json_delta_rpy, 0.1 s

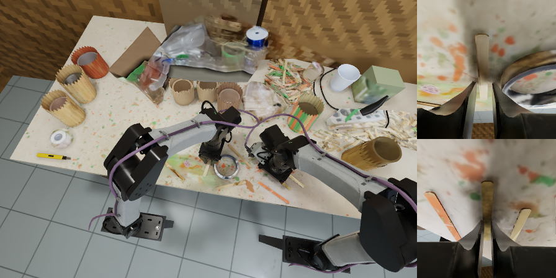R 229 -179 13, 0 -2 -100, 84 -54 1, 9. L 257 83 17, 0 0 -100, -18 -98 0, 20. Camera 38 53 747, 39 6 -92, 15 -99 0

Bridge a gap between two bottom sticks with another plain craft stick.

{"right": {"position": {"x": 0.4, "y": 1.3, "z": 11.3}, "rotation": {"roll": 0.1, "pitch": -0.2, "yaw": -0.8}, "grip": 0.00}, "left": {"position": {"x": 0.3, "y": 1.7, "z": 16.2}, "rotation": {"roll": 0.1, "pitch": 0.1, "yaw": -0.5}, "grip": 0.22}}
